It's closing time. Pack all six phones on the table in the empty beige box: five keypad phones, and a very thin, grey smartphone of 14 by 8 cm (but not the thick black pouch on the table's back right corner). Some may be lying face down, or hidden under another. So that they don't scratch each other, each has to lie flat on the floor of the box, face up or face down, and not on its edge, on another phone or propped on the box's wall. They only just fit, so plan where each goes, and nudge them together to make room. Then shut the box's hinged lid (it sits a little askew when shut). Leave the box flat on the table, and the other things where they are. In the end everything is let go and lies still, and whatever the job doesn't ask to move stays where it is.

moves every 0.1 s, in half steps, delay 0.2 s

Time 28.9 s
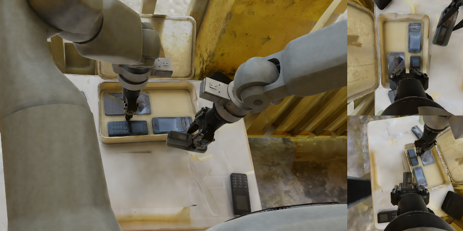C557 R546699355473596503510500599043e620554344 L505713378500600500516500401025e471570330

L500500500500500500505
hold
hold
hold
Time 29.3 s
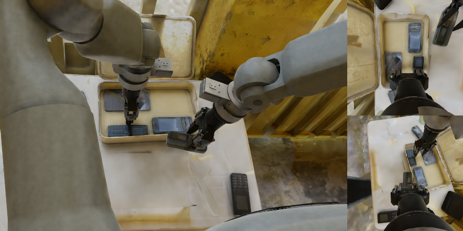C557 R546699355473596503510500599043e620554344 L505713378500600500516500401048e471569330

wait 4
L500482500500500500493
L500462500500500500493
R496498501 L493440503500498500495
R493498503500498500490 L487432502
R495500503 L490450500
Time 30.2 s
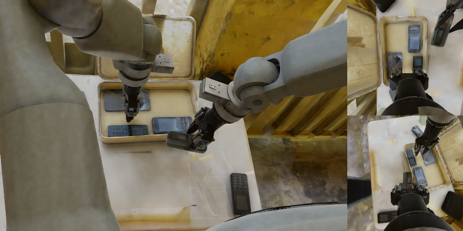C557 R546698355473596503510500599043e620554344 L505708379500600500516500401042e470566329

R477500516500496500490 L471476503500494498531
R455500524500492500490 L449490503501488496531e478482486
R438500535502490502490e465524514 L431494509501486496522e472484485
R438502535500490500490e467530514 L431496509501488496506
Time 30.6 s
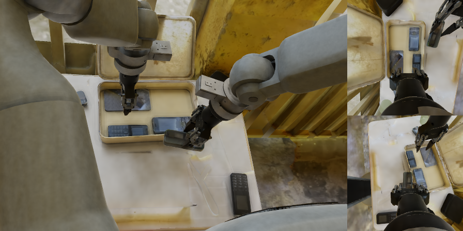C557 R542698357473596502507500600043e617555345 L501700379502600501519500402059e466560326

R436502537500490500490 L431500509501486496500
R432500538502490502490 L429500511503486496500
R436500539502490500490 L433498512503486494500
R436500537500490500490 L431498511503486494500e478496488
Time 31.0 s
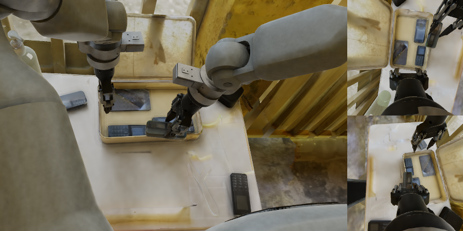C557 R529698364473596500499500600043e609560347 L487699381504600501529500404073e460559323

R436500539500490500490e464540509 L432500514503486496500e483498491
R442502538502492500490e474546509 L435502512502488498500
R459502523 L458502506500492498500
R466504516500496502490 L467508504500494498500
